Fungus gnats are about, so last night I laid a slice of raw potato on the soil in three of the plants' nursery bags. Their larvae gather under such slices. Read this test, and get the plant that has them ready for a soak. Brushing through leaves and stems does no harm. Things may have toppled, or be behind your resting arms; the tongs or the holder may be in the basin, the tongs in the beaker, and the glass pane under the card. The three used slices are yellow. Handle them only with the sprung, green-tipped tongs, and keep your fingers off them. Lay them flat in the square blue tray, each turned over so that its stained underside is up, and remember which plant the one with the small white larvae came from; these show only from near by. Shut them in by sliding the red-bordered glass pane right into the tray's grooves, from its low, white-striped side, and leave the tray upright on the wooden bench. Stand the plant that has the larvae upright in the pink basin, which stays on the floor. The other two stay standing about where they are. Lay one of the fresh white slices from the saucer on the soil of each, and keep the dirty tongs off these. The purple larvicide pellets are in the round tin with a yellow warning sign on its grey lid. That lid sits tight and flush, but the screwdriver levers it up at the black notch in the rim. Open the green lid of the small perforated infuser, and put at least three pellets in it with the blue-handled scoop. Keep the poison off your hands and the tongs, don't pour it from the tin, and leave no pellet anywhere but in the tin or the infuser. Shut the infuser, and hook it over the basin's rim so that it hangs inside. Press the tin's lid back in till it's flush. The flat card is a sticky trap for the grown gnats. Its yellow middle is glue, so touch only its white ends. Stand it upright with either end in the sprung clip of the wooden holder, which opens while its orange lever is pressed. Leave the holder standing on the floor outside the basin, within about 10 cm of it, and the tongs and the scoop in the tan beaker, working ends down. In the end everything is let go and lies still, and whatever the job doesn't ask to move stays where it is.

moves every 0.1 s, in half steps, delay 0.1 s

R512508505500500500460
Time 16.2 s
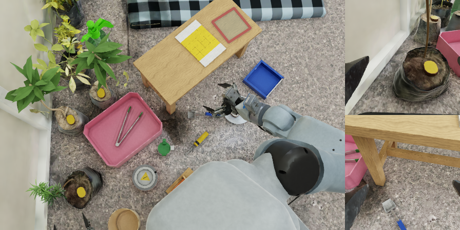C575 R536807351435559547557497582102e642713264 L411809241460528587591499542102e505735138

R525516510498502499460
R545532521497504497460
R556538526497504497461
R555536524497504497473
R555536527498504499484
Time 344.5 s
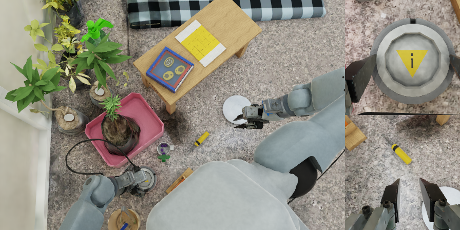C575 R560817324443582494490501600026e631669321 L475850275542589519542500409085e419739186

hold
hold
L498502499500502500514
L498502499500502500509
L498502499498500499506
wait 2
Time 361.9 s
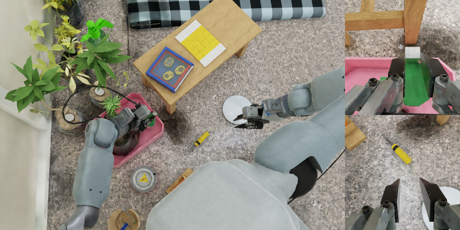C575 R560817324443582494490501600026e631669321 L484832338553574541561500421018e438753220

L500512500e491494505
L498514499
L497514500
L500506500
hold
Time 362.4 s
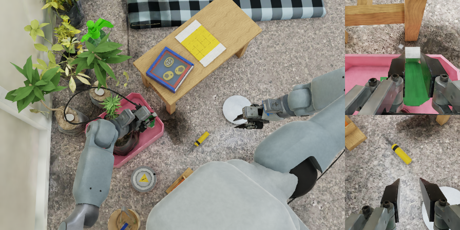C575 R560817324443582494490501600026e631669321 L484835338553574541561500421018e437753221

hold
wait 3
L506500502
L509504505
L511510506
L507514504
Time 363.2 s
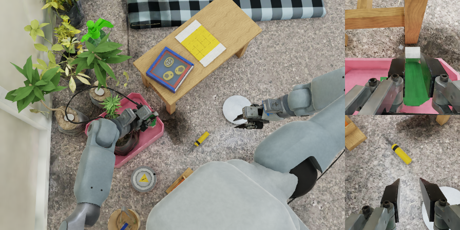C575 R560817324443582494490501600026e631669321 L486835339553574541561500421018e438753222

L503512500
L501512498
L501516498e494494508
L501516498e492494509
L500500500
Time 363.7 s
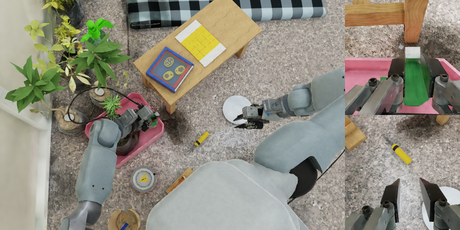C575 R560817324443582494490501600026e631669321 L486838339553574541561500421018e439753223

L500500500
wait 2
L498498499
L498494499
L498486499
L497480497
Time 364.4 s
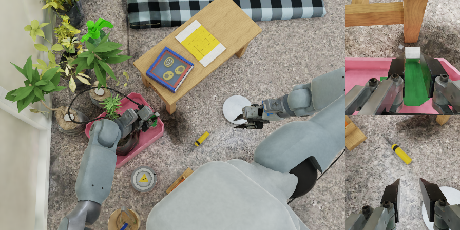C575 R560817324443582494490501600026e631669321 L486838339553574541561500421018e438752224

L495482496
L494486498
L496492499
L497496500e490492502
Le490492502
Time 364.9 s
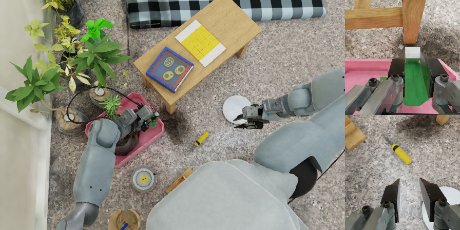C575 R560817324443582494490501600026e631669321 L486835339554574541561500421018e436752222

L496500499
hold
hold
hold
hold
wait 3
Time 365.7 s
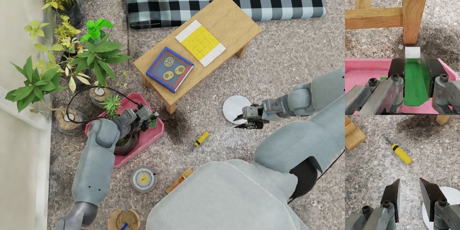C575 R560817324443582494490501600026e631669321 L485835339553574541561500421018e435751223

L500504503
L502508504
L503512503
L503516503
L502514501
L501516498
L501516498
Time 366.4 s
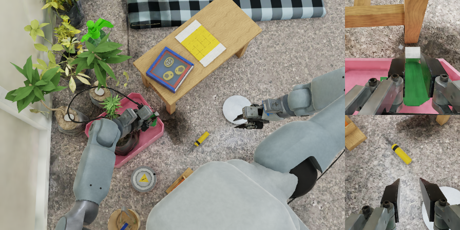C575 R560817324443582494490501600026e631669321 L486837339553574541561500421018e436751224

L501516498
L501516498e496494507
L501518498e495494509
L500514497
L501514498
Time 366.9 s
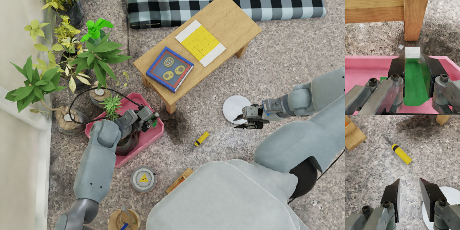C575 R560817324443582494490501600026e631669321 L486841339553574541561500421018e436751225

L502514501
L502514501
L500514500
L500500500
L500500500500500500490
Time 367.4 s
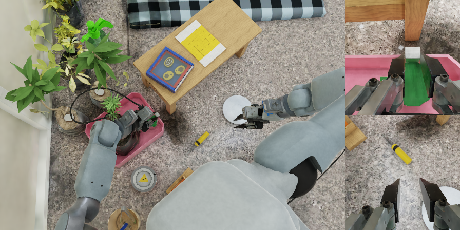C575 R560817324443582494490501600026e631669321 L486842340554574541561500420018e437751226

hold
hold
hold
hold
L501502498500500500536
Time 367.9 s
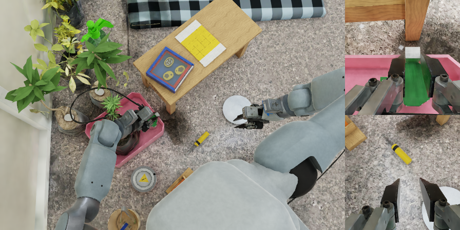C575 R560817324443582494490501600026e631669321 L486842340554574541561500420018e437751226

L501502498500500500536
L501502498500500500529
L500502500500500500511
hold
hold
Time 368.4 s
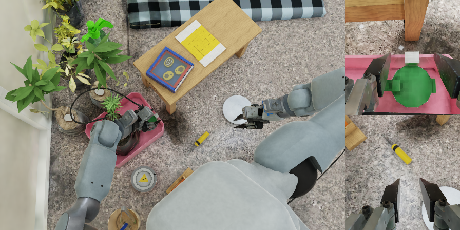C575 R560817324443582494490501600026e631669321 L486842340554574541561500420053e437751226

hold
hold
hold
hold
L498490499
L497480497
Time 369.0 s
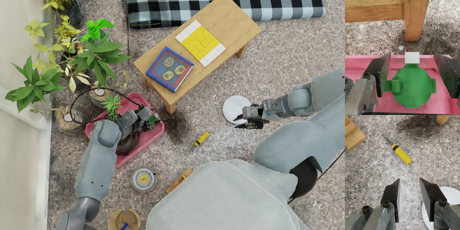C575 R560817324443582494490501600026e631669321 L486842340554574541561500421053e436751225

L498454496
L499434494
L517416488
L533412478500500500500
L559410463499500502500
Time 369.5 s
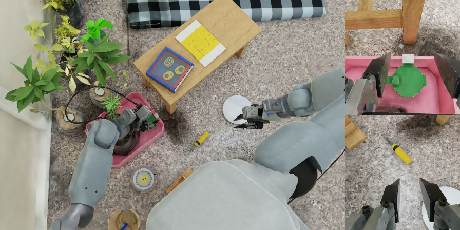C575 R560817324443582494490501600026e631669321 L486831337552575541562500421053e432749220

L573410452499500502500
L578414440500500500500
L575420434500500503500
L563438436500500503500
L557448440500500500500
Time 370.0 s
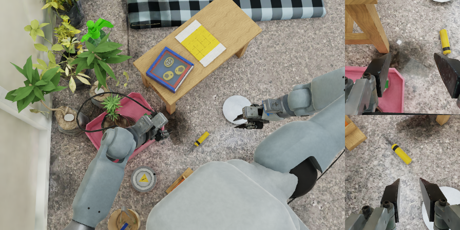C575 R560817324443582494490501600026e631669321 L500812324549578540564500423053e428748212

L543464442496498502500e375366563
L524478429497500510500e394372563
L525490417495502512500e434408536
L532492417495504506500
L527498426496502505500
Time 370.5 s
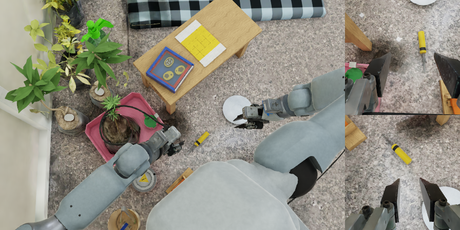C575 R560817324443582494490501600026e631669321 L509806309545580540566500425053e410729218

L519510423495498503500e485480490
L519514420
L513520425496500502500
L507530428496498502500
L506534427496498502500e492490488
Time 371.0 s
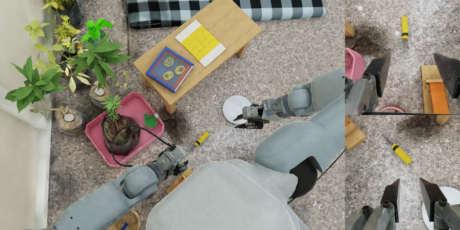C575 R560817324443582494490501600026e631669321 L511811291541583538568500426053e408725214

L503538430496498502500e488482495
L495542434495500503500
L491546436
L491550438496498502500
L487554440495496503500e495494496
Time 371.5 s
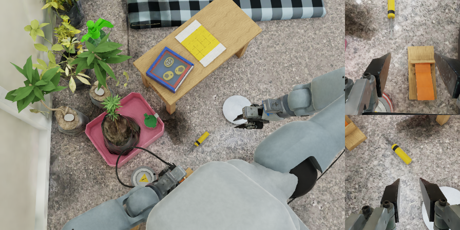C575 R560817324443582494490501600026e631669321 L510820277539584537569500427053e406724210

L487552443e495492503
L491534461
L488532467
L489532473499498502500
L487536466e500500503
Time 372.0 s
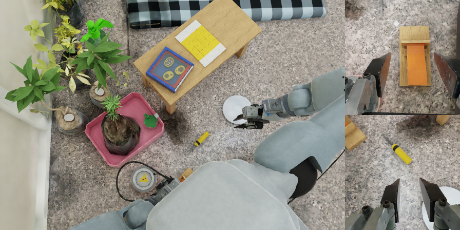C575 R560817324443582494490501600026e631669321 L508830268537585536570500428053e406724208

L493526474e500496510
L492522481
L494516485
L496512489499500502500
L499512486
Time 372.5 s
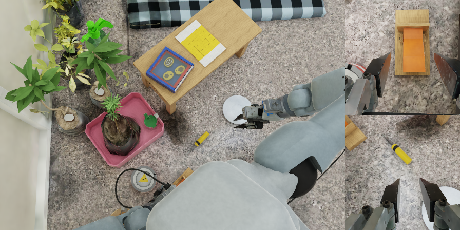C575 R560817324443582494490501600026e631669321 L505836263536586536570500429053e406724208

L497512487
L497512487
L497512487e500498510
L498508490e500496513
L498502496
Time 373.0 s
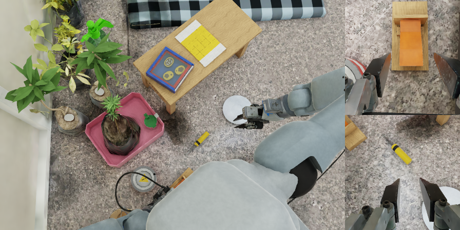C575 R560817324443582494490501600026e631669321 L504839260536586535570500429053e406724208

hold
hold
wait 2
L503506500
L503512500
L503524500
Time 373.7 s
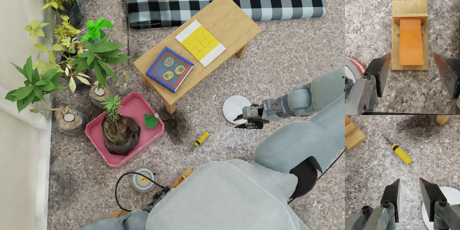C575 R560817324443582494490501600026e631669321 L504839261536586536570500429053e406724209

L500528500
L500528500
L501518498
L503514497
L501514498
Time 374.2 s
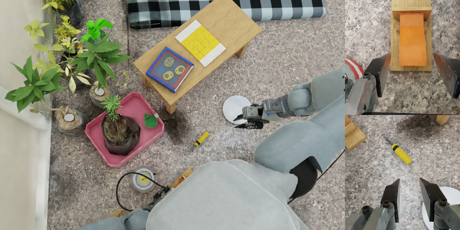C575 R560817324443582494490501600026e631669321 L505844261536586536571500429053e408726210

L501518498
L501516498
L501512498
L501510498
L501506498
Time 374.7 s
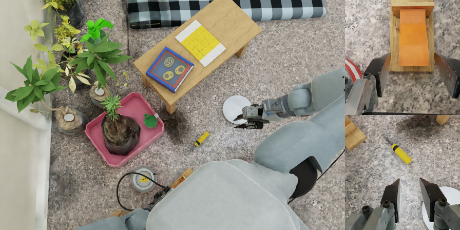C575 R560817324443582494490501600026e631669321 L505848261535586536571500429053e409728211

L503504497
hold
hold
L501500498500500500470
L501500498500500500470
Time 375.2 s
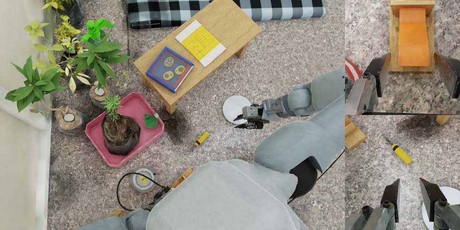C575 R560817324443582494490501600026e631669321 L505848261535586536571500429050e409728211

L501500498500500500478
L500500500500500500489
L500500500499500502489
L500500500499500502489
hold
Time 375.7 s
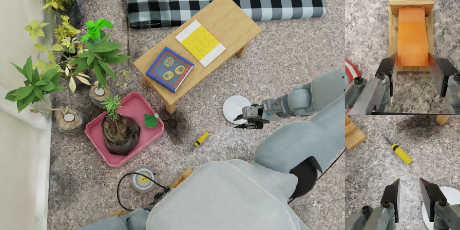C575 R560817324443582494490501600026e631669321 L505848261535587535571500429036e409728211

hold
L500492500
L500482500
L501464514501498498490
L501454530501494498490
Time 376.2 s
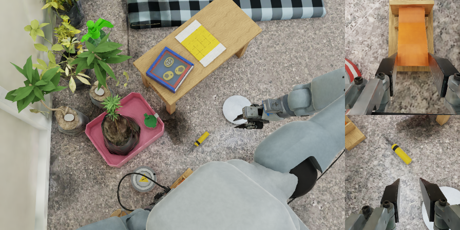C575 R560817324443582494490501600026e631669321 L505846260535587535571500429036e409728211

L501456555501490498490
L503464572501490498490
L502474567503492500490
L502480567504490501490
L500486570502488501490
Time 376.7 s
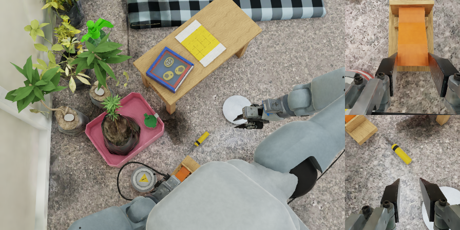C575 R560817324443582494490501600026e631669321 L505839272533587537576499435036e409727214

L501486571503488500490
L499490574503488500490
L499496574500488500490e516508544
L500496572502490501490e516504547
L496500574503490503490
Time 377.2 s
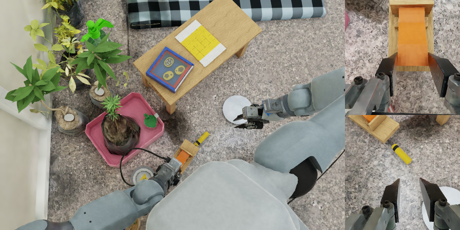C575 R560817324443582494490501600026e631669321 L506837288529587540582499443036e413730221

L497506576502488501490
L497506570501488498490
L497512567501488498490
L497518560500490500490e524504543
L500516554502490501490e523502545
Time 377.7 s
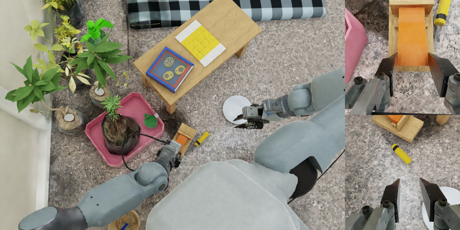C575 R560817324443582494490501600026e631669321 L506840306525587543588498452036e418733230

L494510536503494503490
L493518521
L499522514
L500522513500498500490
L498516512
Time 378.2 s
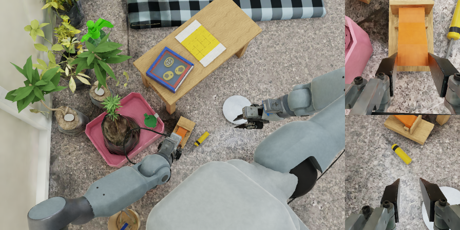C575 R560817324443582494490501600026e631669321 L506844311523587545589500455036e422734235

L499514507
L501512506
L502514501
L502512501
L502508501
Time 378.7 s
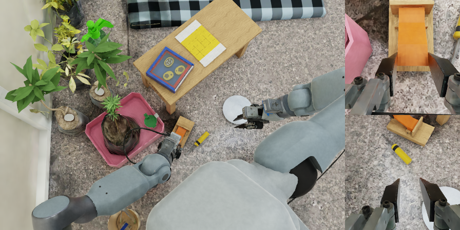C575 R560817324443582494490501600026e631669321 L505847312522587545590500456036e423736235

L502506504
L503504503
hold
hold
hold
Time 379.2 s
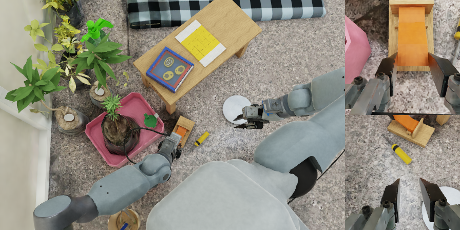C575 R560817324443582494490501600026e631669321 L506848313522586545590500456036e424736236

R494492513500500500534
R487482525500500500534
R471462557501504498525
R457448574500506497508
R451446579501506498500
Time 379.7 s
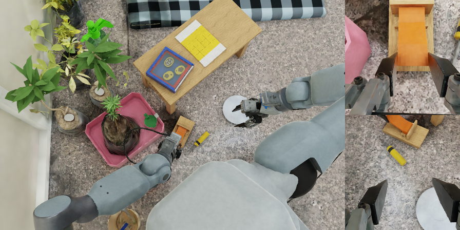C575 R557811332445584494493502600059e632667319 L506848313522586545590500456036e424736236

R456454570502506501500
R462460562500506500500
R466464563500508497500
R464464569500510497500
R465468564500508497500
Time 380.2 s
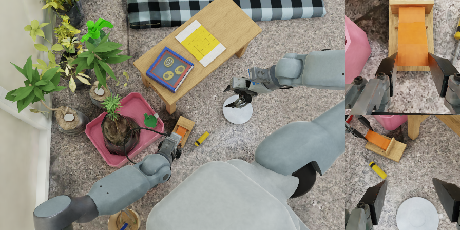C575 R549802348447585496500504600059e633666318 L506848313522586545590500456036e424736236

R462470565500510497500
R462470565498512496500
R462470565498512496500
R463472568501514496500
R463474568499516494500
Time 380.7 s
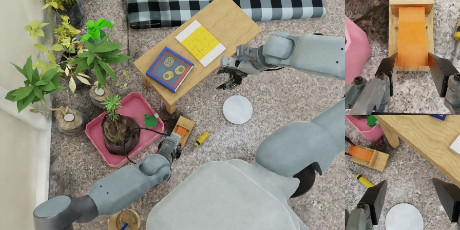C575 R541796363452588500511506599059e632671320 L506848313522586545590500456036e424736236

R460476568498516496500
R471482548500510497500
R472484550500512497500
R469486557498516496500
R457482571499518494500
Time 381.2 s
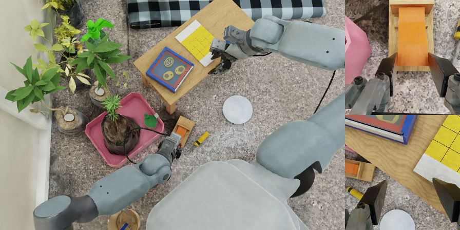C575 R534792376456590504524507597059e629678325 L506848313522586545590500456036e424736236

R472486550500512497500
R469486550500514497500
R472492560498520493500
R459488565501520496500
R465490567499522494500
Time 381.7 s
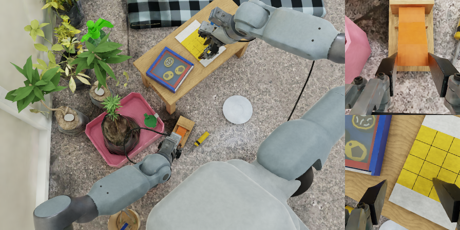C575 R527790388461592509537507593059e623683332 L506848313522586545590500456036e424736236

R468494570500526490500
R470492574500526490500e421440565
R473490589503530487500e412440563
R479490592503530487500e417452554
R482496566502520491500
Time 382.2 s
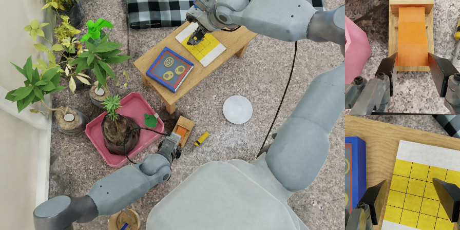C575 R519789402468594514556506583059e609676343 L506848313522586545590500456036e424736236

R487504547502516494500
R489508538502516494500
R486506530501512496500e452478520
R487502525500510497500e454472519
R495500525501508496500
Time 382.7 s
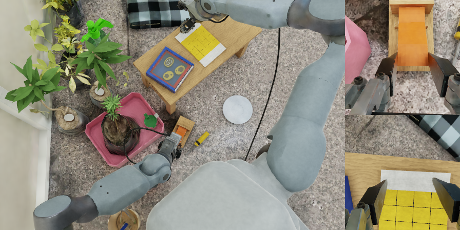C575 R514790413475595519567503574059e595672350 L506848313522586545590500456036e424736236

R498500519503506497500
R494502513501506498500
R493504512e464476509
R491502514501506498500e458470510
R499500517501506496500
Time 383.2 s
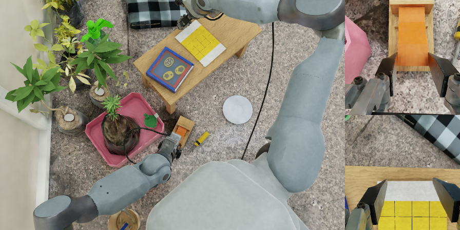C575 R513791416477595521571502570059e589669352 L506848313522586545590500456036e424736236

R500502513
R499502507
Re489488501
Re489486501
hold
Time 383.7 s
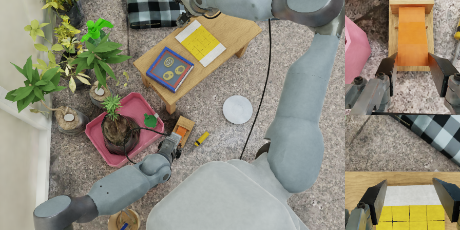C575 R513791418479595521572500569059e585666353 L506848313522586545590500456036e424736236

hold
hold
hold
hold
hold
R500504500
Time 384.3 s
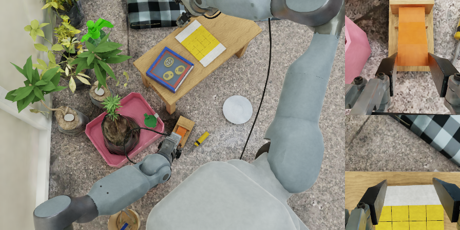C575 R513791418479595521573500569059e584665353 L506848313522586545590500456036e424736236

R500510500
R500516500
R501520498e473488504
R501518498e468482505
R506516502
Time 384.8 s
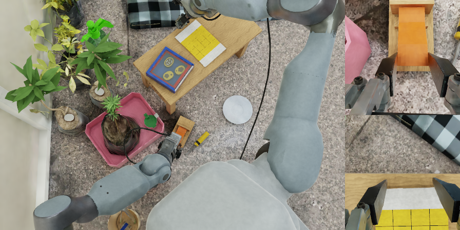C575 R512794418478595521573501569059e581665354 L506848313522586545590500456036e424736236

R506514505
R504516501500502500500
R503518500e476494504
R501520498e471492504
R504512501
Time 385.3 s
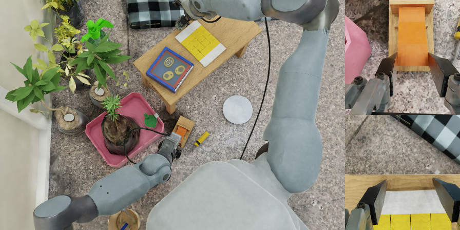C575 R512797418478595522573501568059e577664355 L506848313522586545590500456036e424736236

R504508501
R503510500
R503512497
R503512497e477492502
R500510497e475490502
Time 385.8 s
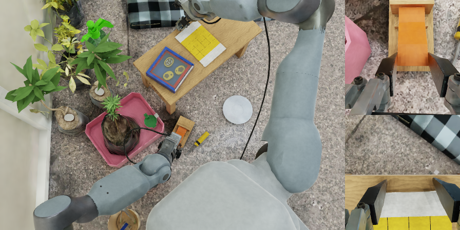C575 R512799419478595522573501568060e574664355 L506848313522586545590500456036e424736236

R503510500
R500500500
R500500500
hold
hold
